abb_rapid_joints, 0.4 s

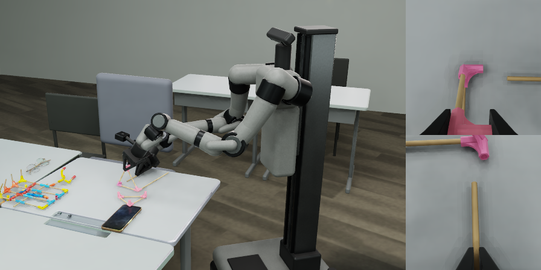R joints 6 33 -1 -108 7 28 -43, 570 -186 13, 59 58 -56, 69 -72 -1, 3. L joints -23 -8 -29 -86 -11 69 -26, 617 -86 88, 42 -40 -81, -70 -71 -2, 24. Torso joints 452. Base. Camera 740 1604 832, -23 -91 -34, -97 24 0
T_ROB_R: MoveAbsJ [5.9,32.9,-1.3,-108.3,7.1,27.7,-42.6], vmax, fine, tool0;
T_ROB_R: g_MoveTo 3.2;
T_ROB_L: MoveAbsJ [-23.0,-8.2,-29.3,-85.8,-11.3,69.4,-26.4], vmax, fine, tool0;
T_ROB_L: g_MoveTo 23.6;
Set_torso [452.1];
Set_base [0.0,0.0,0.0];

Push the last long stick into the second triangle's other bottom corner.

T_ROB_R: MoveAbsJ [5.0,32.7,-1.5,-107.1,7.0,27.0,-43.0], vmax, fine, tool0;
T_ROB_R: g_MoveTo 0.0;
T_ROB_L: MoveAbsJ [-23.1,-8.4,-29.5,-86.0,-11.3,69.7,-26.4], vmax, fine, tool0;
T_ROB_L: g_MoveTo 0.0;
